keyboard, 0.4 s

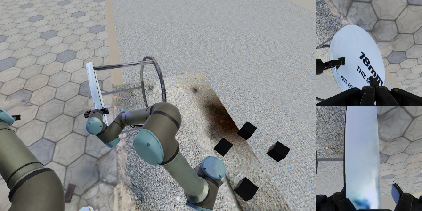R -403 831 644, -31 56 77, -95 -10 -31, 72. L -658 605 423, 21 70 68, -96 0 29, 1. Camera 1321, 0 77 63, 100 0 0

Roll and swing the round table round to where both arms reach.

R> a3 s1 e1 x1 L> x1
